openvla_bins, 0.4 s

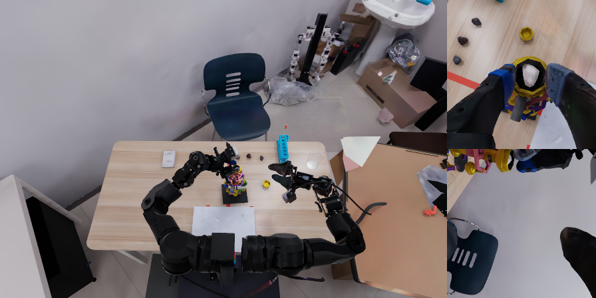R 188 90 1022, -86 -22 46, -30 -50 -81, 80. L 52 73 1074, 72 12 69, 34 80 -50, 25. Camera 1249, -2 -53 -85

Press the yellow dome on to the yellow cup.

128 131 136 116 127 149 177 118 121 110 129 127 129 71
